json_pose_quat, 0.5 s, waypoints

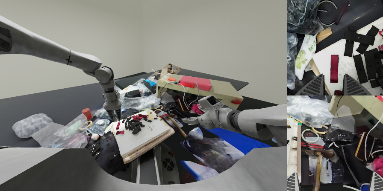R 118 -272 222, 77 0 -64, 30 -88 36, 119. L 177 221 124, 0 -1 -100, 4 -100 1, 31. Base. Camera -242 24 573, 86 0 -51, 0 -100 0
{"right": {"position": [0.118, -0.272, 0.222], "rotation": [0.100, 0.880, 0.219, 0.410], "gripper": 0.119}, "left": {"position": [0.177, 0.221, 0.124], "rotation": [0.003, 1.000, 0.022, 0.002], "gripper": 0.031}, "base": [0.000, 0.000, 0.000]}

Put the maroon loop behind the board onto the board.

{"left": {"position": [0.180, 0.220, 0.130], "rotation": [0.002, 1.000, 0.021, 0.006], "gripper": 0.032}}
